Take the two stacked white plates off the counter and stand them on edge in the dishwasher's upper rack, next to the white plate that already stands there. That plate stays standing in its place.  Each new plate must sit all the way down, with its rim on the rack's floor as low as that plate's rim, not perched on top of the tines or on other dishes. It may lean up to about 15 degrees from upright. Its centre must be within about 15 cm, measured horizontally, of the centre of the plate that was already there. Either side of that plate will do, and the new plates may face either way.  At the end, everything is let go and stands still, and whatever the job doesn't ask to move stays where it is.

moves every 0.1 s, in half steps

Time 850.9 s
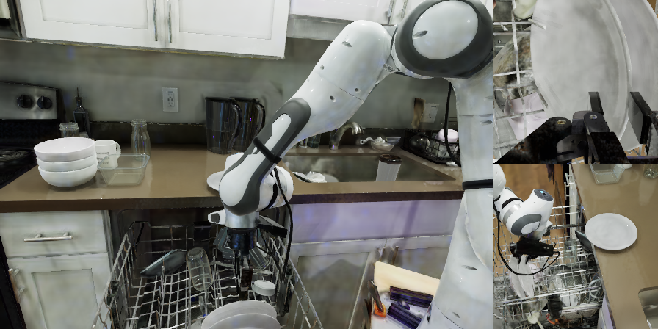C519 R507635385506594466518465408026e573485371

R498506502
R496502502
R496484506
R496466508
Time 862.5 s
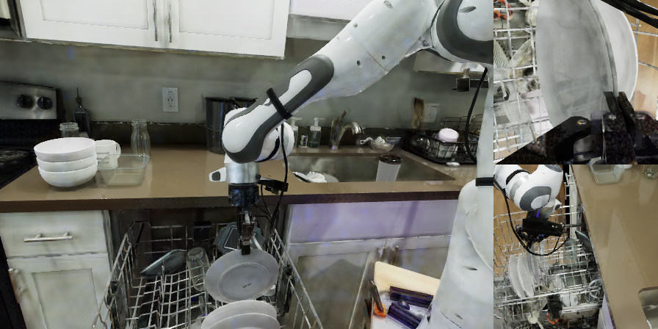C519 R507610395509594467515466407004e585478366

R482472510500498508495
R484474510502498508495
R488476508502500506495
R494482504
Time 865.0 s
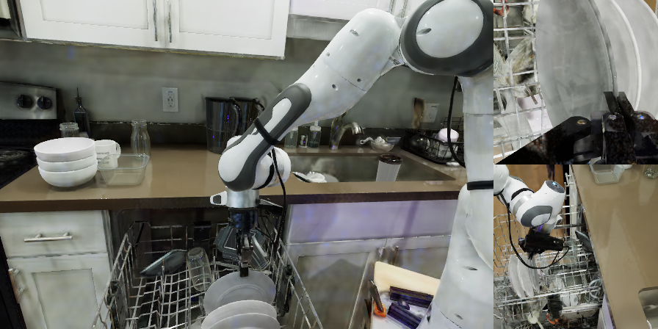C519 R507628394507593465516464408005e575484370

R486572506
R484550504504500504495
R482534504
R482518504
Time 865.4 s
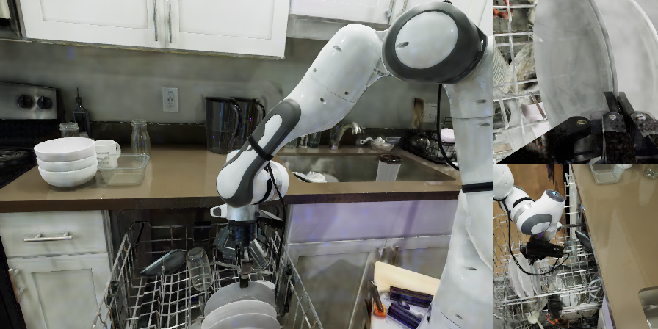C519 R507636395507594466516465408004e571487372

R482510502
R484508504
R484508504
R484508504
R484508504
R488508504
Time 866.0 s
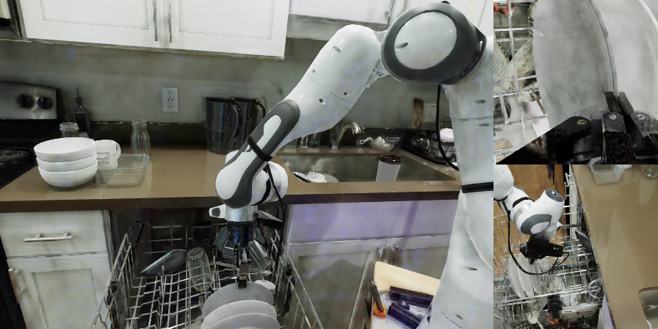C519 R506636394506594466516465408004e570488373

R492506504
R498504504
R502502504
hold
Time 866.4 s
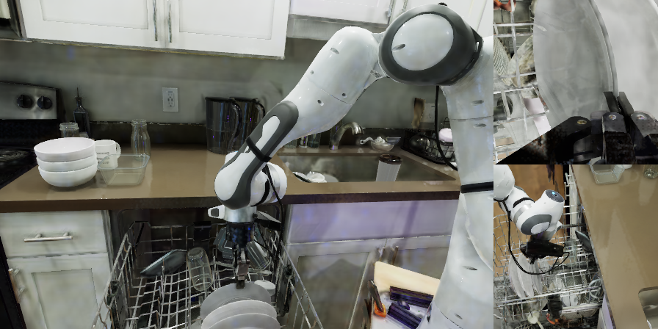C519 R505637395506594466516466407004e570488373

hold
hold
hold
R502502500500500498521
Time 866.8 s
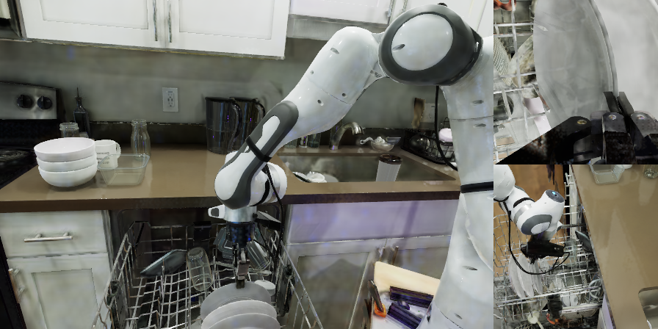C519 R505637395505594466516466407005e570488373

R502502500500500498522
R502502500500500498521
R502500500500500498511
hold
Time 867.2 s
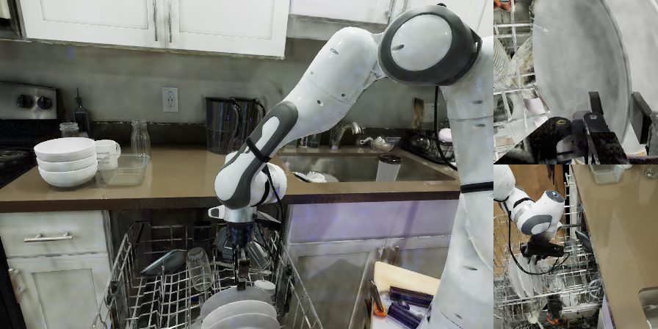C519 R505637395506594466516466408026e570488373

hold
hold
hold
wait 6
R500490502
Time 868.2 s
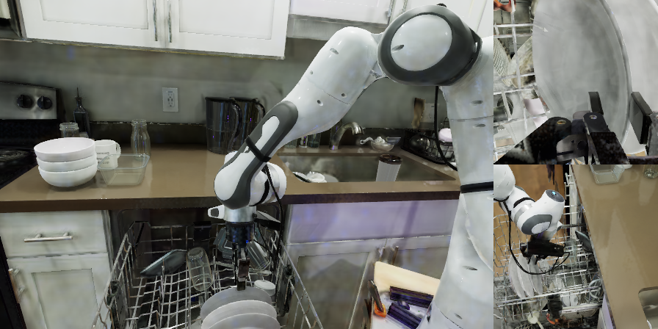C519 R505637395506594466516465408026e570488373

R500480506
R498448512
R498418516
R500392516500500502540
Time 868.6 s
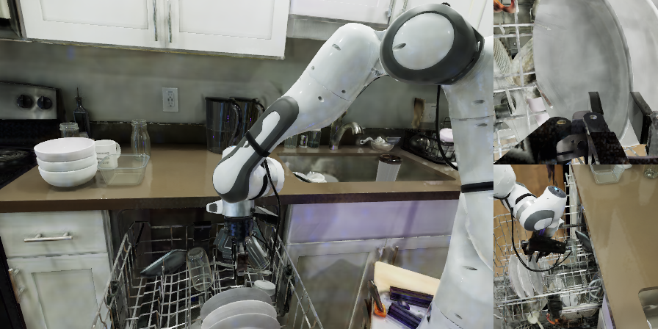C519 R504632397507594466516465408028e571487373

R502374512500502504540
R506376504500502504540
R508386498502502502540
R512414494502500502540
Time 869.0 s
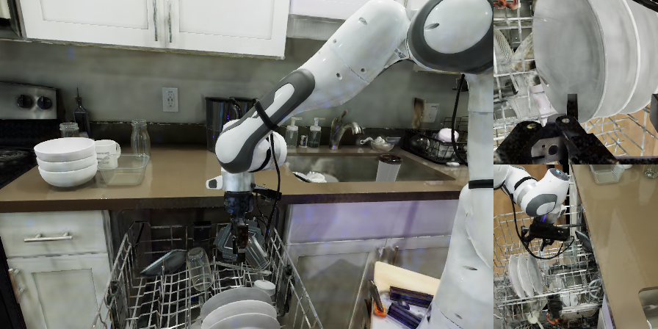C519 R503616399507594466516466407062e579482369

R510438494500500502531
R510464492500500502521
R512482494500500500512
R510490494
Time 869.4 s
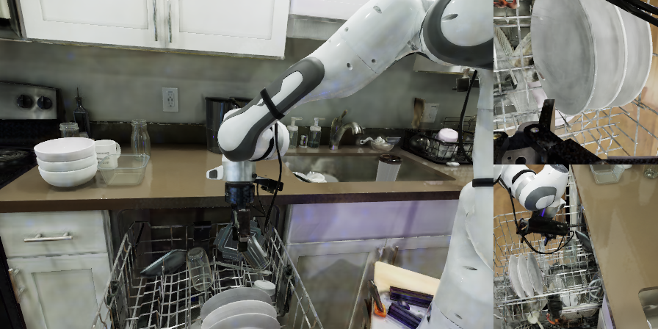C519 R504611399506594467516466407088e582480368

R510492494
R508492494
R508492494
R508492494
R506492494
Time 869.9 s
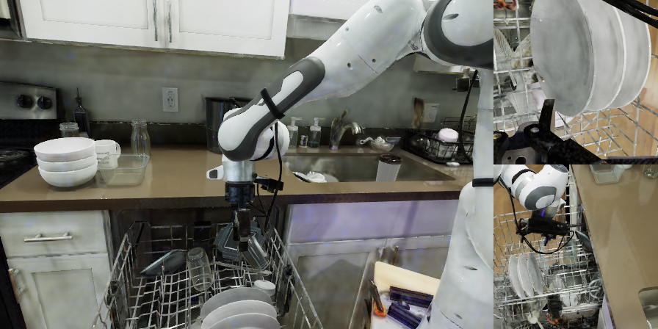C519 R504610399507594467516466407088e582480368

R506494494
R506496496
R506500496
hold
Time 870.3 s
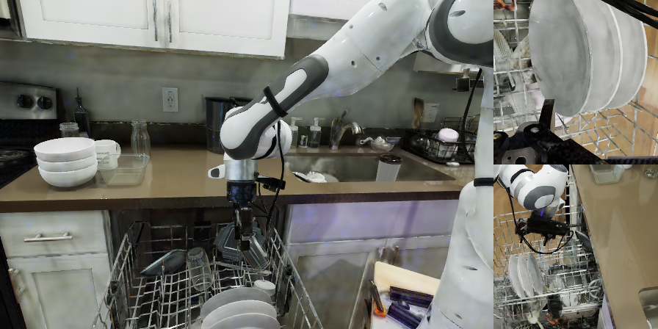C519 R505610398507594466516466407088e584479367

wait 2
R496502500
R494502500
R494502502
R494502502
R496502502
R496502502
R496502502
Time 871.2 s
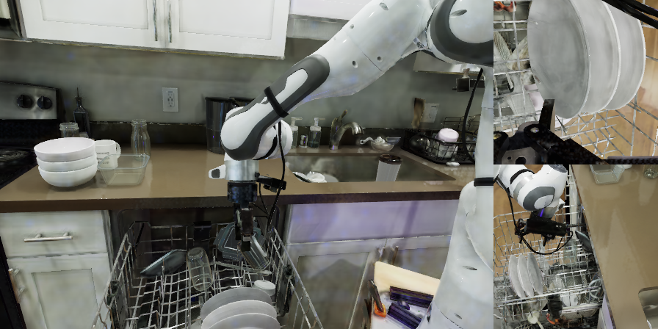C519 R505610398507594466516466407088e584479367

R496502502
R496502502
hold
hold
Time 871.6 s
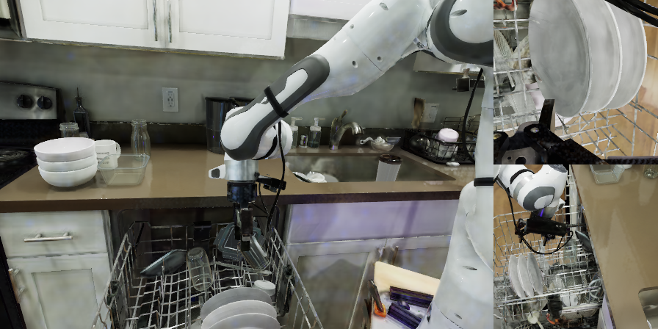C519 R505610398506594467516466407088e584479367

hold
hold
hold
hold
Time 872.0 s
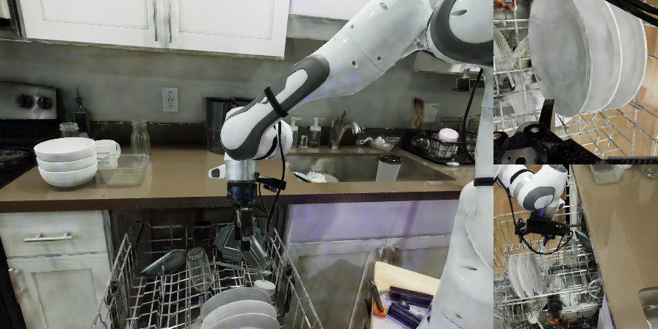C519 R505610398506594467516466407088e584479367

hold
hold
hold
hold
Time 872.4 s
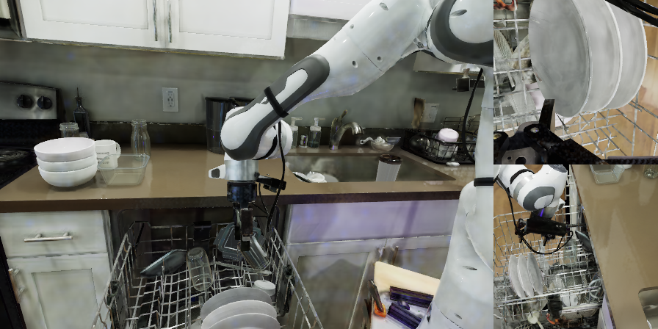C519 R505610398506594467516466407088e584479367

hold
hold
hold
hold
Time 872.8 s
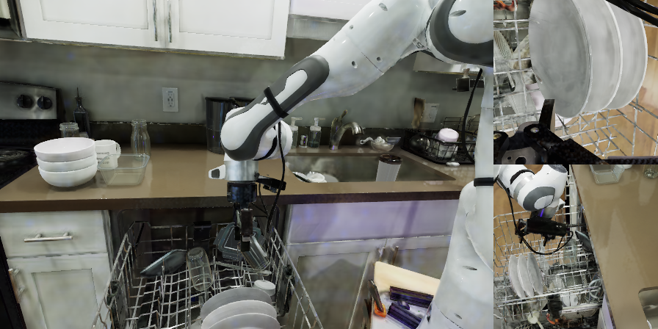C519 R505610398506594467516466407088e584479367

done
